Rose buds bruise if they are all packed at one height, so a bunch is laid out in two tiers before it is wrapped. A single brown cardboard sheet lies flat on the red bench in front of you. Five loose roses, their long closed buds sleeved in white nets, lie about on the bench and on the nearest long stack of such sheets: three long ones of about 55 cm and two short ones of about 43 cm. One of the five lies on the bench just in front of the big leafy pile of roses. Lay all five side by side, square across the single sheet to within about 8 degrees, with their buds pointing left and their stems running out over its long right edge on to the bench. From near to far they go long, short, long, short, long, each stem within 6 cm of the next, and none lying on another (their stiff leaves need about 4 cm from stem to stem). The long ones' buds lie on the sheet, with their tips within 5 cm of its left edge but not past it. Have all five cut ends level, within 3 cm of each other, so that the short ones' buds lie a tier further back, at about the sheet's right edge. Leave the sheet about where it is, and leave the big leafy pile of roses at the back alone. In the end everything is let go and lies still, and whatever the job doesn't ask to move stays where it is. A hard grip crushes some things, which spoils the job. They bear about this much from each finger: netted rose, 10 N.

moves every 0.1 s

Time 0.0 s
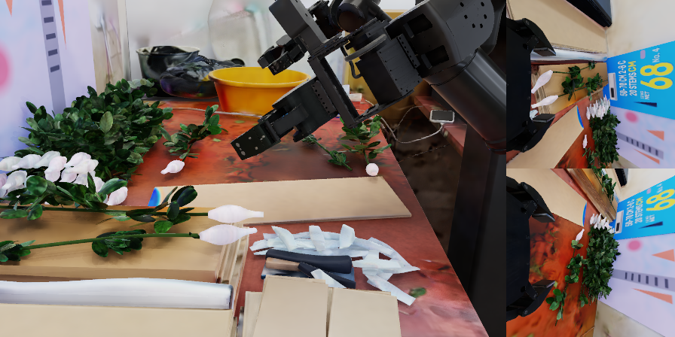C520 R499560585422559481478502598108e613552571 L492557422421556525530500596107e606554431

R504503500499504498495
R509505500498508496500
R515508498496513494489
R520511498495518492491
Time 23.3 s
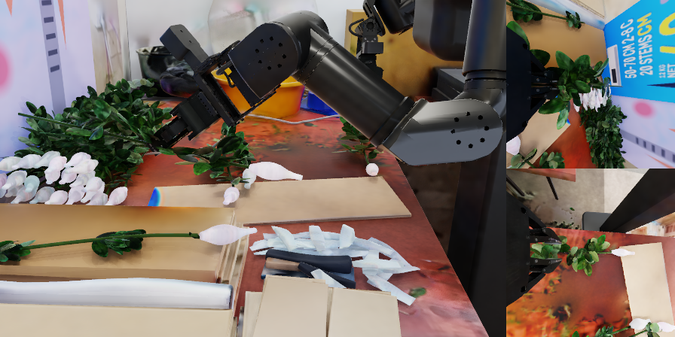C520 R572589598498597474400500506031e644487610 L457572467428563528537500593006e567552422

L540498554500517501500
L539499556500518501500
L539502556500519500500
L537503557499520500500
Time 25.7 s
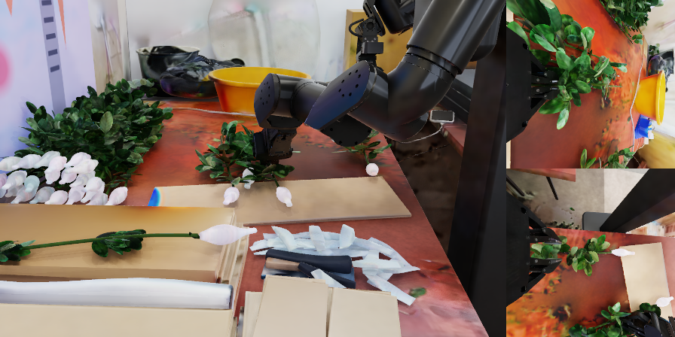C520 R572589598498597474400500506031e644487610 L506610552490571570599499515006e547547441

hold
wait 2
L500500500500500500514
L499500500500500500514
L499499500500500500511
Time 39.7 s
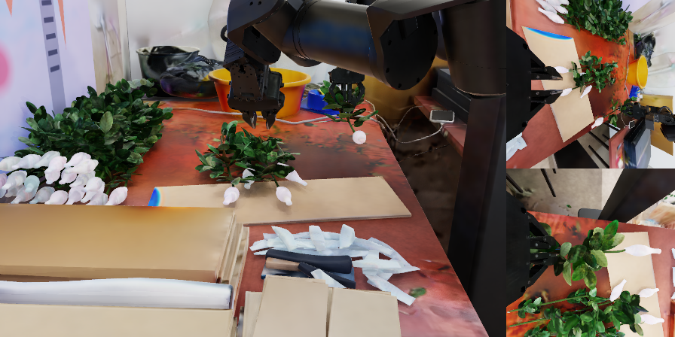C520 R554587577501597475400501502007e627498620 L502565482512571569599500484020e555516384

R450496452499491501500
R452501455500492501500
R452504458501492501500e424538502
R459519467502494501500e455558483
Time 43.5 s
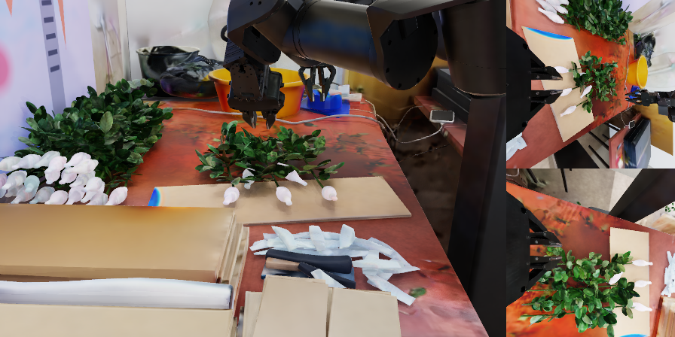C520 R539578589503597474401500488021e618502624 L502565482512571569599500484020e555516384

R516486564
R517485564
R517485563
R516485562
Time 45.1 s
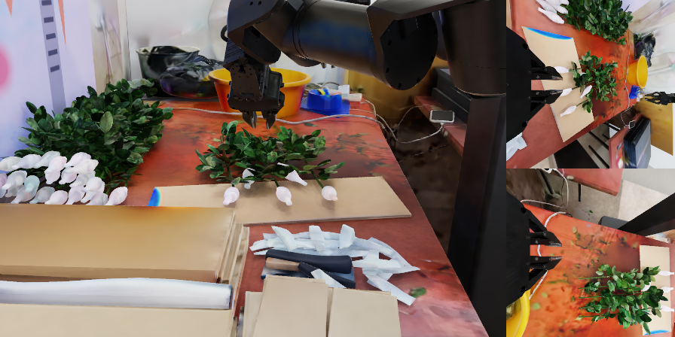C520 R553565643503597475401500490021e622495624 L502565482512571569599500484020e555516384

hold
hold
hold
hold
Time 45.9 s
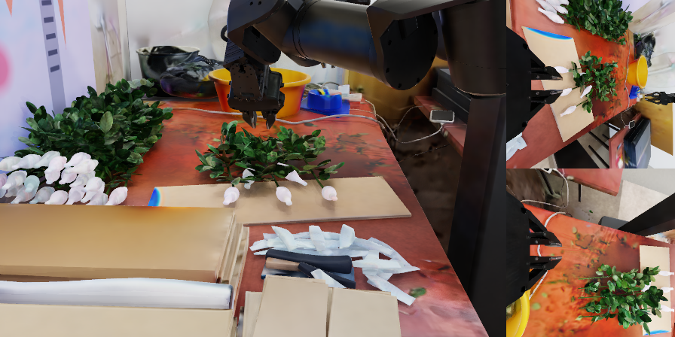C520 R553565643503597475401501490021e622495624 L502565482512571569599500484020e555516384

done
